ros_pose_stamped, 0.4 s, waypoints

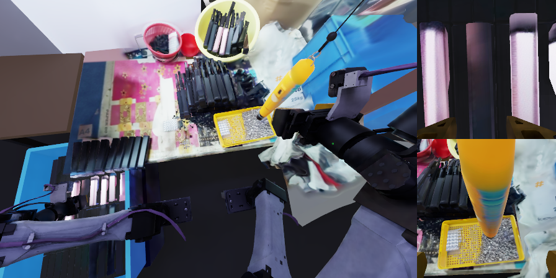R 188 -217 303, 84 -2 -54, -2 -100 1, 93. L 104 558 -157, 37 -1 -93, 3 -100 2, 35. Camera 51 36 565, 34 -12 -93, -16 -98 8
right_pose: {position: {x: 0.1883, y: -0.2170, z: 0.3030}, orientation: {x: 0.879, y: -0.004, z: 0.477, w: 0.009}}
right_gripper: {position: 0.0930}
left_pose: {position: {x: 0.1037, y: 0.5576, z: -0.1572}, orientation: {x: 0.982, y: 0.018, z: 0.190, w: 0.007}}
left_gripper: {position: 0.0354}

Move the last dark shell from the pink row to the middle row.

right_pose: {position: {x: 0.1882, y: -0.2169, z: 0.3031}, orientation: {x: 0.879, y: -0.004, z: 0.477, w: 0.009}}
left_pose: {position: {x: 0.1038, y: 0.5569, z: -0.1762}, orientation: {x: 0.981, y: 0.020, z: 0.191, w: -0.001}}
left_gripper: {position: 0.0359}
